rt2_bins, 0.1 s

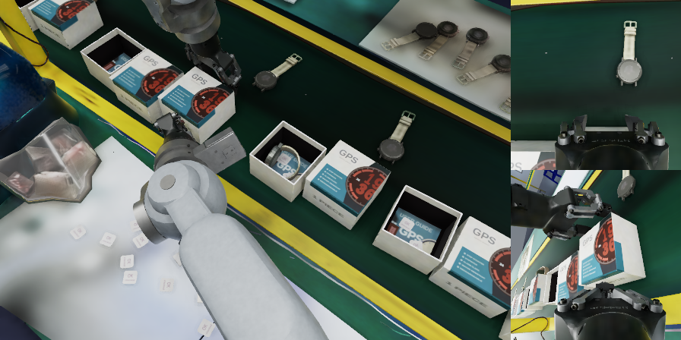R 512 277 40, 54 65 -53, -6 -60 -80, 0. L 637 273 24, 25 -1 -97, -4 -100 0, 61. Camera 216 -123 646, 41 31 -86, 60 -80 0

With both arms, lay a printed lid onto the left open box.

0 124 129 127 128 128 128 255 132 128 131 128 128 128 100
